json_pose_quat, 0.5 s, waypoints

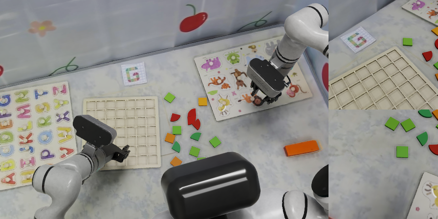R 345 -293 112, -7 15 -99, 91 41 0, 30. L 322 118 99, 39 -42 -82, -73 -68 0, 42. Camera -47 97 1212, 36 -11 -93, -28 -96 0
{"right": {"position": [0.345, -0.293, 0.112], "rotation": [0.070, -0.541, -0.837, -0.047], "gripper": 0.030}, "left": {"position": [0.322, 0.118, 0.099], "rotation": [0.119, 0.876, -0.380, 0.273], "gripper": 0.042}}

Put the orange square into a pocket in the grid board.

{"right": {"position": [0.364, -0.351, 0.125], "rotation": [0.070, -0.558, -0.825, -0.049]}, "left": {"position": [0.279, 0.068, 0.073], "rotation": [0.103, 0.867, -0.443, 0.201]}}
